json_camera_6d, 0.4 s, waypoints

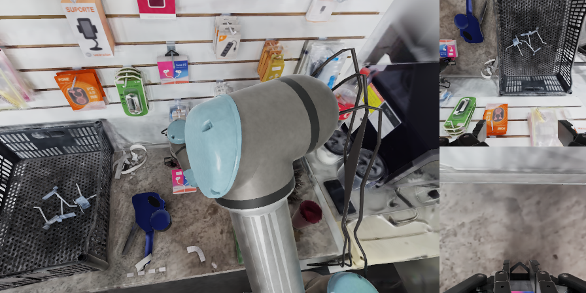R -148 82 961, -11 41 91, 98 -9 16, 27. L -438 -71 366, -16 7 98, -98 9 -17, 88. Camera 930, 9 -54 -84
{"right": {"position": [-0.148, 0.082, 0.961], "rotation": [-0.148, -0.907, 0.395, 0.983, -0.092, 0.159], "gripper": 0.027}, "left": {"position": [-0.438, -0.071, 0.366], "rotation": [0.098, 0.994, -0.050, -0.982, 0.089, -0.169], "gripper": 0.088}}

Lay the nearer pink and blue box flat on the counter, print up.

{"right": {"position": [-0.153, 0.107, 1.008], "rotation": [-0.159, -0.865, 0.477, 0.983, -0.092, 0.160], "gripper": 0.000}, "left": {"position": [-0.438, -0.071, 0.366], "rotation": [0.098, 0.994, -0.050, -0.982, 0.089, -0.169], "gripper": 0.088}}
